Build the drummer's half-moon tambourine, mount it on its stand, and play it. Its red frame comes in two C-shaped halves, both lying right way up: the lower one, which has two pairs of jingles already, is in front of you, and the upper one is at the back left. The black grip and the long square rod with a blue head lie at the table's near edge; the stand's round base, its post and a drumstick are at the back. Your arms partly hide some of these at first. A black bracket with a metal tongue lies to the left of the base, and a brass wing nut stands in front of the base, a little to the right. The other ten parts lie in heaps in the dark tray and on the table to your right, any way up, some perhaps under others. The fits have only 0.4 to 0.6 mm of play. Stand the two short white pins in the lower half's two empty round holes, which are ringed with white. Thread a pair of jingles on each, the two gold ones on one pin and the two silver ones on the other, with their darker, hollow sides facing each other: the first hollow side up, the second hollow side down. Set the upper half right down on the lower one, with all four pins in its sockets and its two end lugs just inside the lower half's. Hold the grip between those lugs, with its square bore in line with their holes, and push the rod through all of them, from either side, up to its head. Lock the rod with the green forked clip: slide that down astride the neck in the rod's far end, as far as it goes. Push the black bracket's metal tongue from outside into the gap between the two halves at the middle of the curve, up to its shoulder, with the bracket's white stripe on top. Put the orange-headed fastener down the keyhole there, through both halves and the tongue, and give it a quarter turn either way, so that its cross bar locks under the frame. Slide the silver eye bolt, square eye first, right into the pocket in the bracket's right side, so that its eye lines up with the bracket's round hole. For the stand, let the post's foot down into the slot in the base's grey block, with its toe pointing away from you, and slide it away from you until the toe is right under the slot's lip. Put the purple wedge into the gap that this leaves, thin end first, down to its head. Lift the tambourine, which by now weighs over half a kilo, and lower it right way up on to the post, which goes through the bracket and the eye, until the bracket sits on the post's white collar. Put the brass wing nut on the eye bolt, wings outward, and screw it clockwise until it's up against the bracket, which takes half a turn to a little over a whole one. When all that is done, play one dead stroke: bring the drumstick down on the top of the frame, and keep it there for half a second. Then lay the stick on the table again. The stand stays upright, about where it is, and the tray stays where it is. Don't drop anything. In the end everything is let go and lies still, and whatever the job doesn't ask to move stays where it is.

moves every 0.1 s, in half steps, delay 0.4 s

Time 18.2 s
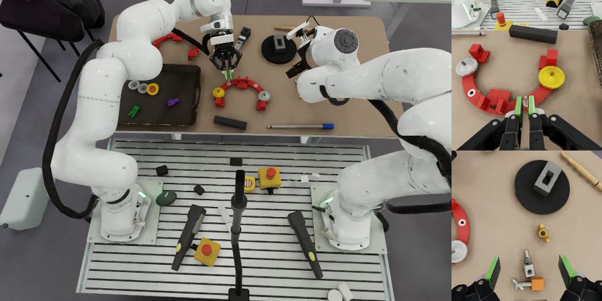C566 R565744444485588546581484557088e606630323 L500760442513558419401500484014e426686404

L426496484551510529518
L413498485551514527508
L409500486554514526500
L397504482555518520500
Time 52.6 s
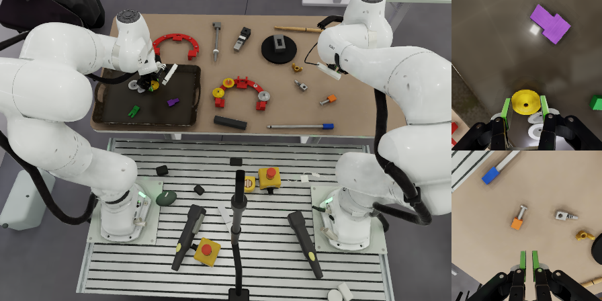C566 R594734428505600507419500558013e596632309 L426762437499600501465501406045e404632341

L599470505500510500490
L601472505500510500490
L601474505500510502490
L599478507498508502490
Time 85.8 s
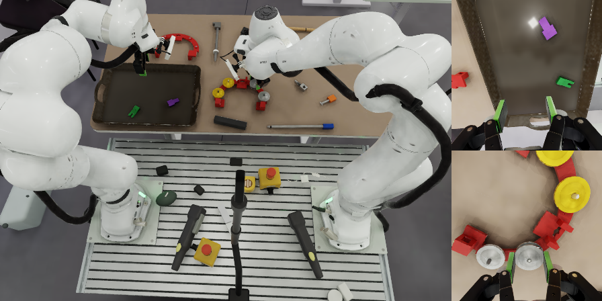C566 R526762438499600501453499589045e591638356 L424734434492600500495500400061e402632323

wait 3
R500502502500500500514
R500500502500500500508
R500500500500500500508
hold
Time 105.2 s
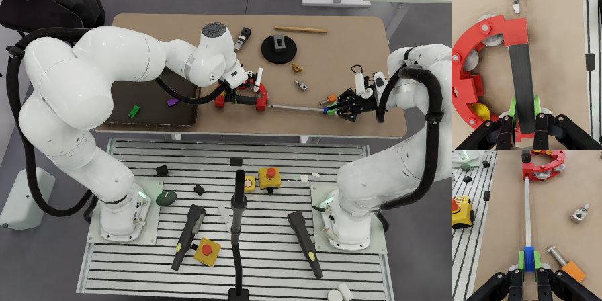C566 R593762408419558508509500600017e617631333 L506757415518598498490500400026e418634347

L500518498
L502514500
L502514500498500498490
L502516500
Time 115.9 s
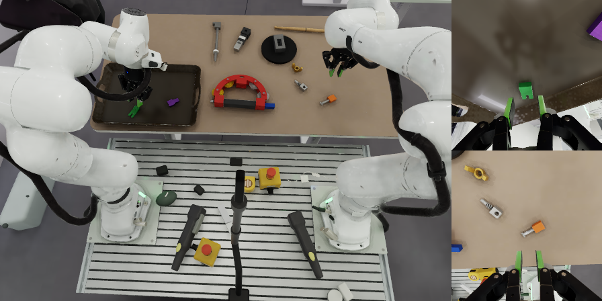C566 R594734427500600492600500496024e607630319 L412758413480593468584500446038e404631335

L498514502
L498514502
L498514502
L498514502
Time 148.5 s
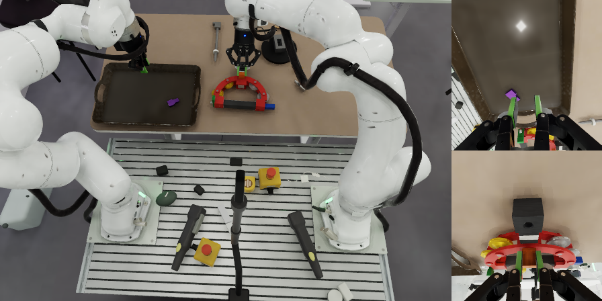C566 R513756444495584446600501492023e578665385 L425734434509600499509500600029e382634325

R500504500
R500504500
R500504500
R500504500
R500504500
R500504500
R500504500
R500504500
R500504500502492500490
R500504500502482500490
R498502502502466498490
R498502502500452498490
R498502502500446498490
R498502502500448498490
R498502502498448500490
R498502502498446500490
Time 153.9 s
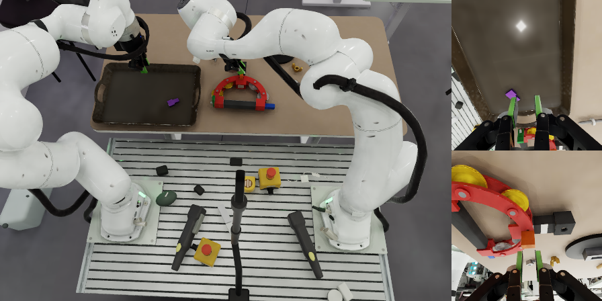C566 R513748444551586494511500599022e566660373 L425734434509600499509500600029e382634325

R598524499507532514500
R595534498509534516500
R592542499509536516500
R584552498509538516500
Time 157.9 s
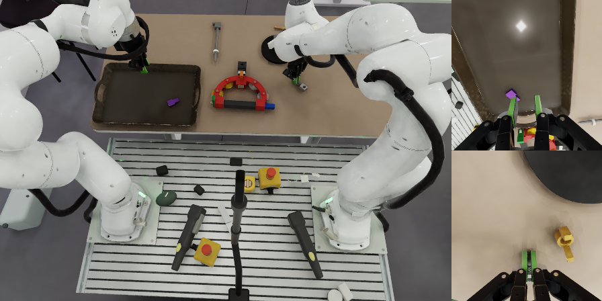C566 R567768444514598484574500567008e596639360 L425734434509600499509500600029e382634325

R478484508508554500493
R473492511508556502493
R473492513508556502493
R473494513508558502493
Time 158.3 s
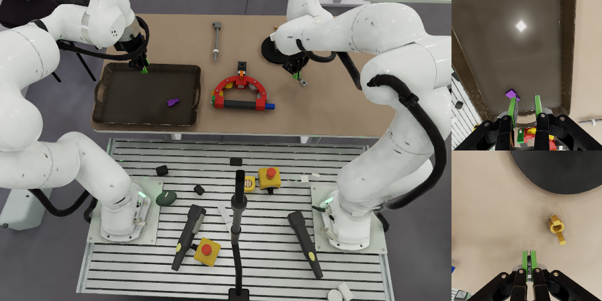C566 R566760445512598485583499556008e597637357 L425734434509600499509500600029e382634325

R471496512506558501493
R470500514505558503493
R470502516505558503493
R468504516503558503493
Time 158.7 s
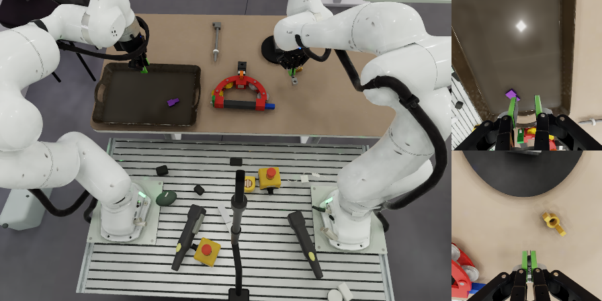C566 R562758447506599487598497521008e596637356 L425734434509600499509500600029e382634325

R466504513502556502493
R466506517501556504493
R466508517501558504493
R466510515501558504493
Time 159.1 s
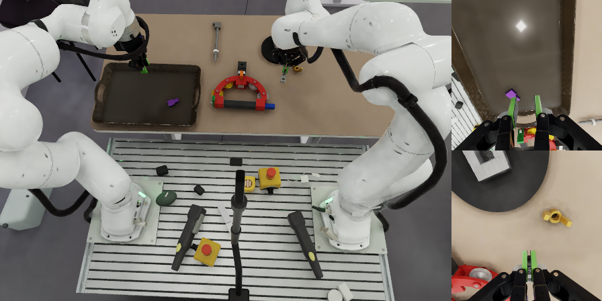C566 R555757450499600490597499476008e596637357 L425734434509600499509500600029e382634325

R464510515499558504493
R464510515499558504493
R466512517499558506493
R465514513497558505493
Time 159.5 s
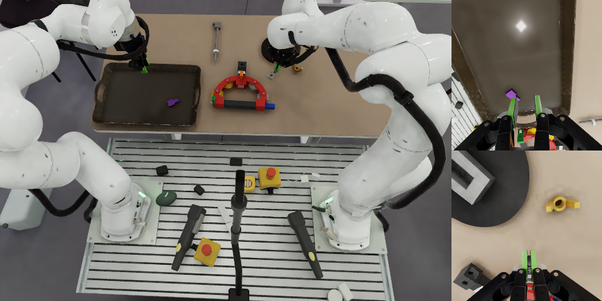C566 R549759453492599493577501436008e594639359 L425734434509600499509500600029e382634325

R467514511496558507493
R468512514497552505493
R469512512497548505493
R478510508497534503493
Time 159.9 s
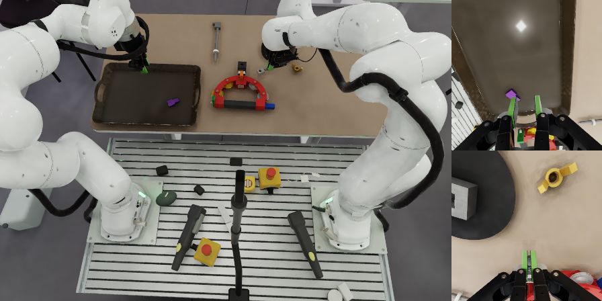C566 R540761456486599497536502407008e592640361 L425734434509600499509500600029e382634325

R487506505499520504493
R497500503500508502493
hold
hold
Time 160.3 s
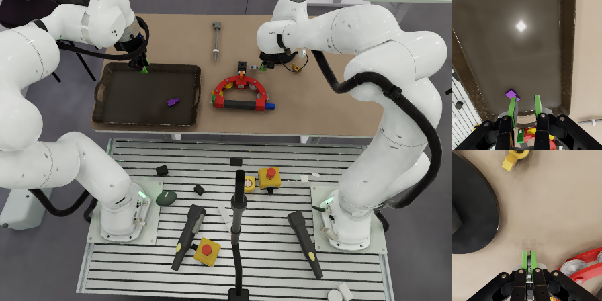C566 R534764458482598500502500400008e590642363 L425734434509600499509500600029e382634325

hold
hold
hold
R496500501
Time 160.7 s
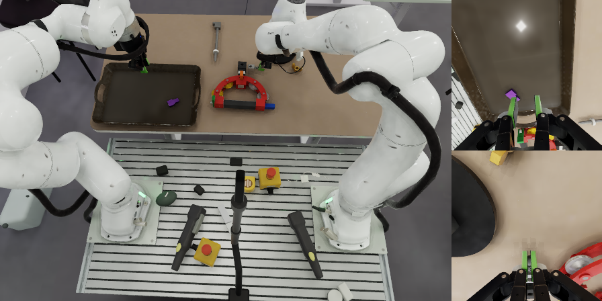C566 R533764458480598501494500400008e589642364 L425734434509600499509500600029e382634325

R493500503
R489500502
R489502502
R489502502
R489502502
R489500504500498500493
R487500501
R485500501
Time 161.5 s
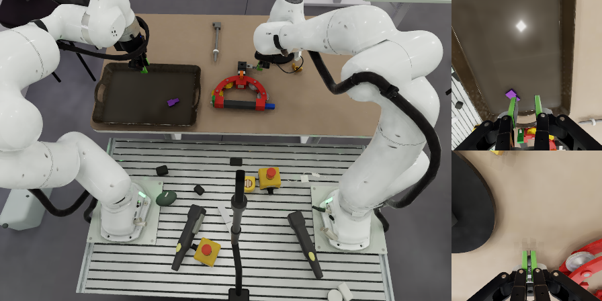C566 R531764459480598501494500400008e588643364 L425734434509600499509500600029e382634325

R485502503
R487500501
R491500502
R498500502
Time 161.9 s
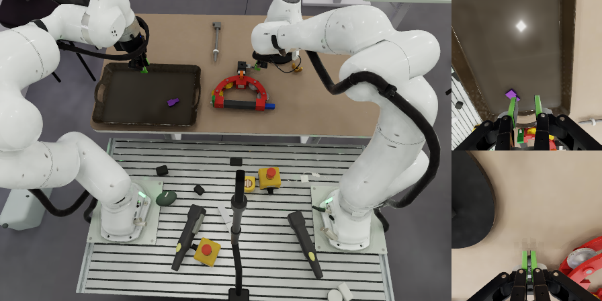C566 R528764459480598501495500400008e587643365 L425734434509600499509500600029e382634325

hold
hold
hold
R498500502500498500514
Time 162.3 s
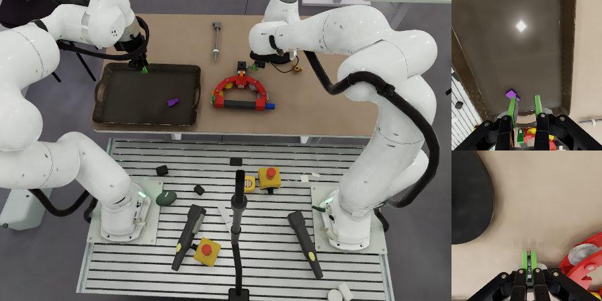C566 R527764459480598501495500400008e587644365 L425734434509600499509500600029e382634325

R498500500500500500514
R500500500500500500513
R502502498500500500505
hold
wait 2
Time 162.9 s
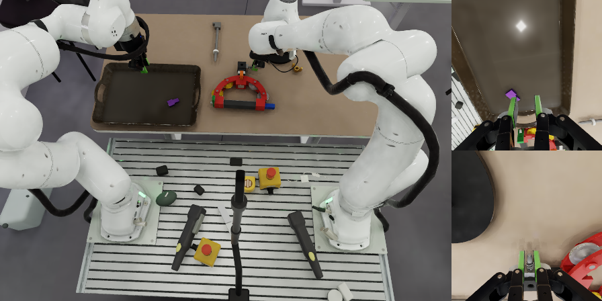C566 R526764459480598501495500400019e586644365 L425734434509600499509500600029e382634325

hold
R500482500500498500540
R500464500500496500540
R496456499503476497540
R494466499506456493540
R490480500506448493540
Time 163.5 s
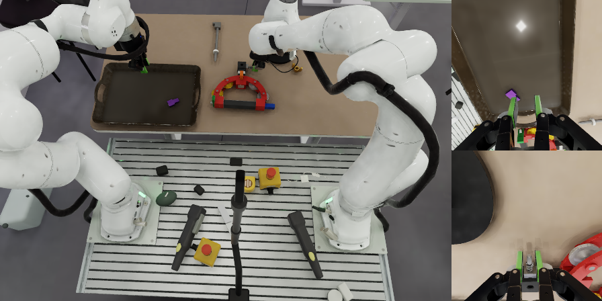C566 R526765459480598501495500400022e586644365 L425734434509600499509500600029e382634325

R489482502506444493538
R491486504506442493530
R489492504506442491521
R487500501506442493513
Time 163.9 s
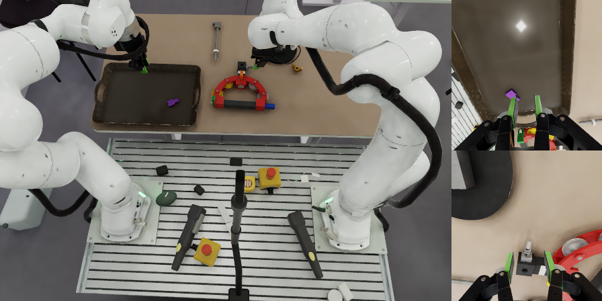C566 R525757459483598500518503402054e587642363 L425734434509600499509500600029e382634325

R487502501506442493500
R489506502506442493500
R489510504504442493500
R489518504502442492500
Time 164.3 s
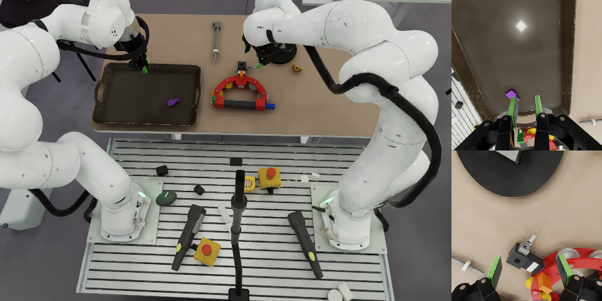C566 R523754459488599499555506417084e587643364 L425734434509600499509500600029e382634325

R491520504502442492500
R491520502504448493500
R491518502503454495500
R493514503501470496500
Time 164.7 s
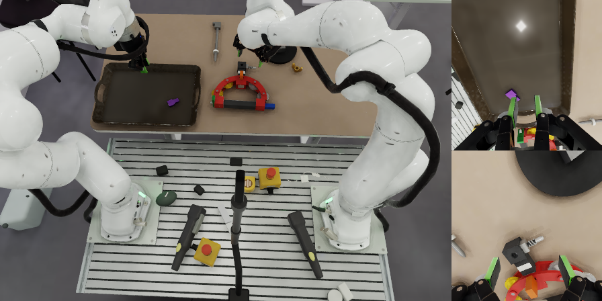C566 R520756459494600499589505455088e585645366 L425734434509600499509500600029e382634325

R497510503500484498500
R500502502500492498500
hold
hold
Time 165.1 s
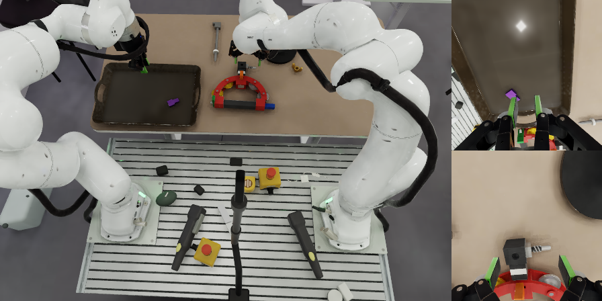C566 R519759459499600500599501488088e583647369 L425734434509600499509500600029e382634325

hold
hold
hold
R500504500
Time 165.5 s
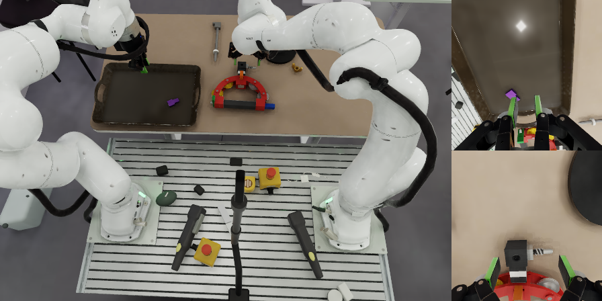C566 R518761459500600500600500495088e583648370 L425734434509600499509500600029e382634325

R500508500
R500520500
R500526502
R500520502
R500514502500500500489
R500512500500500500489
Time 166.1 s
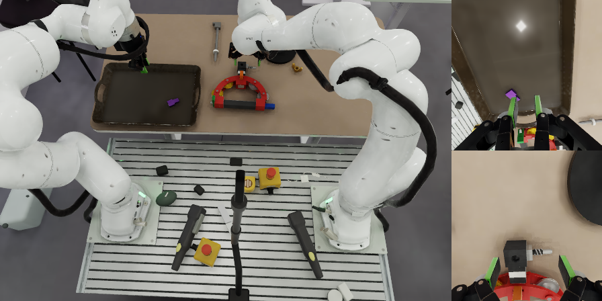C566 R518762459500600500600500495088e583648370 L425734434509600499509500600029e382634325

R500518500500500500492
R500516502
R500508502
hold
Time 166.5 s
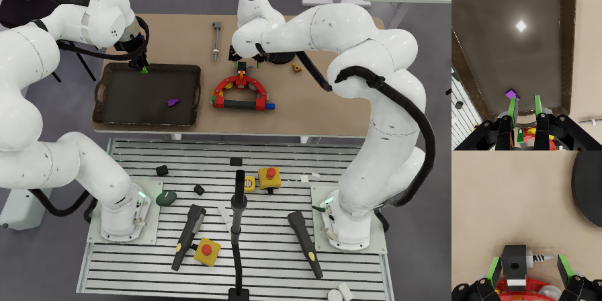C566 R518765459500600500600500495085e582649371 L425734434509600499509500600029e382634325

R498500502500500500495
R498498502500500500495
R498498502500500500494
R498500500
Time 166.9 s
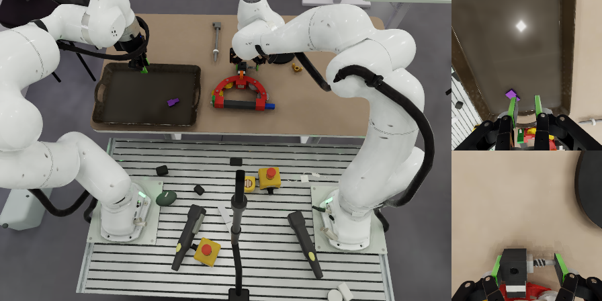C566 R519767459500600499600500495077e582650372 L425734434509600499509500600029e382634325

R496498499
R496498499
R498498502
R498500502
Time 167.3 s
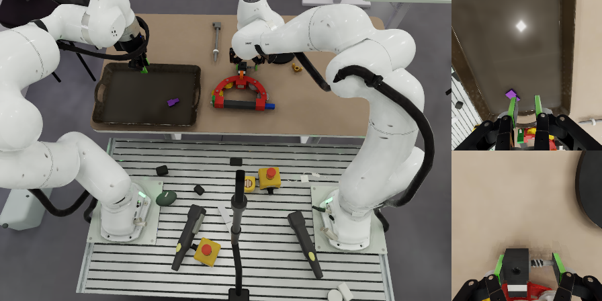C566 R518767460500600499600500495071e582650372 L425734434509600499509500600029e382634325

hold
R496500499
R498500500500500500460
R500500500500500500460
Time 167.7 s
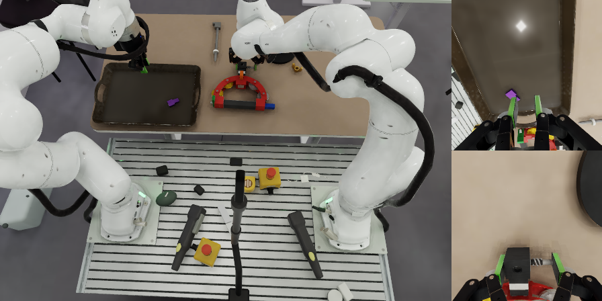C566 R518767460500600500600500495070e582650372 L425734434509600499509500600029e382634325

R500500500500500500460
R500500500500500500460
R500500500500500500460
hold
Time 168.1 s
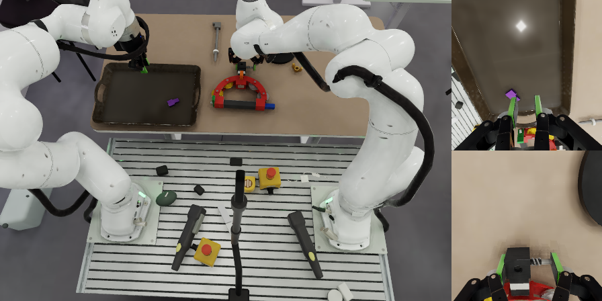C566 R517767460500600500600500495067e581650372 L425734434509600499509500600029e382634325

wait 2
R500500500500500500514
R500500500500500500512
R500500500500500500512
R500500500500500500506
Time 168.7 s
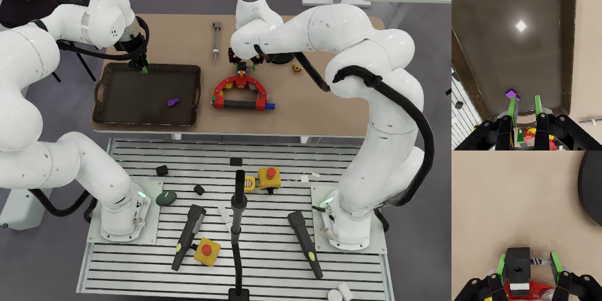C566 R517767460500600500600500495066e581650372 L425734434509600499509500600029e382634325

hold
hold
R500488500
R500476500
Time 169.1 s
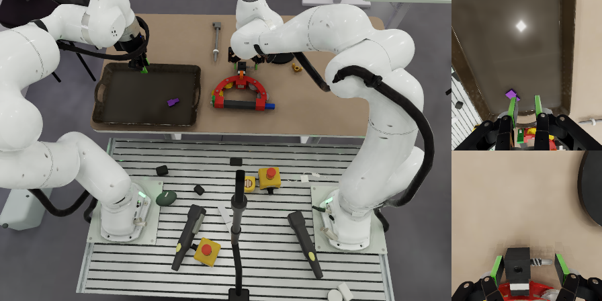C566 R517767460500600500600500495079e581650372 L425734434509600499509500600029e382634325

R492456510507502497460
R483448521515504495460
R464458545533508489460
R452470563545512483460
R438486579552510487469
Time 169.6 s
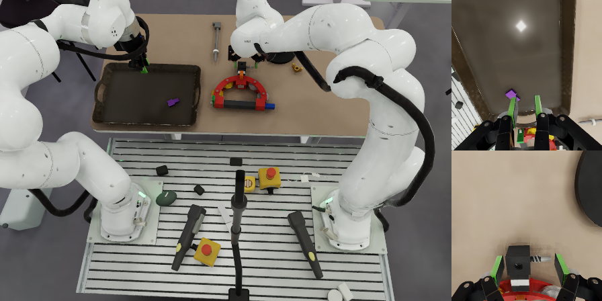C566 R517763460500600501600500495077e581650371 L425734434509600499509500600029e382634325

R437490585551506491479
R441498592552500495488
R439504591552496497500
R438516587549488500500
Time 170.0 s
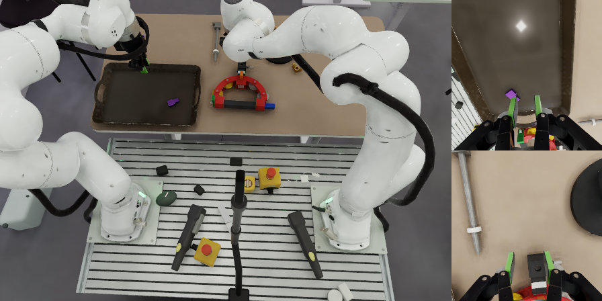C566 R508754470509596526599494488043e576651369 L425734434509600499509500600029e382634325

R443520586548484504500
R461516565534486505500
R475512542522490503500
R488498518510498500500
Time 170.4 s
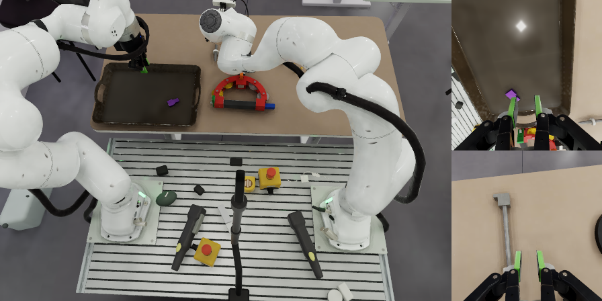C566 R495755488511580559599495488026e564660371 L425734434509600499509500600029e382634325

R495496505
hold
hold
hold
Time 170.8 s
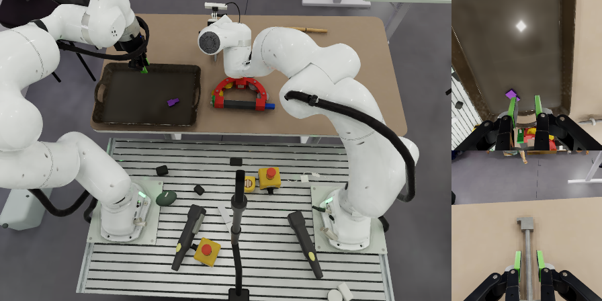C566 R488758500504566575600499496026e557669373 L425734434509600499509500600029e382634325

hold
hold
R500512502
R501522506
